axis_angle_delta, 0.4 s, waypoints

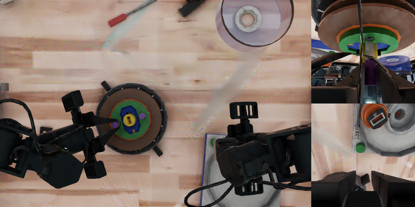R -89 -153 130, -10 32 -94, -99 -5 9, 21. L -44 95 127, 24 -73 -64, 95 31 0, 13. Camera 4 6 856, 0 0 -100, 1 -100 0

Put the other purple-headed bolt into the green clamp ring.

right position: 0.0 0.0 0.0; gripper: 2.0
left position: 0.1 -0.1 -0.4; rotation: 0.82 0.07 -0.57 0.3; gripper: 0.0
